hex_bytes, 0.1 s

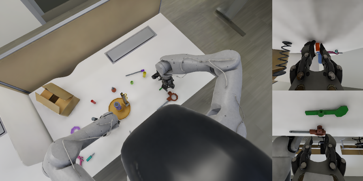R 243 939 307, 26 91 -33, 77 0 63, 39. L -257 991 -4, -43 87 -23, 47 0 -88, 12. Camera 1007, 0 95 30, 100 0 0

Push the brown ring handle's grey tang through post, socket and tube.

80380881D800800800AA2802806803800800800FFF
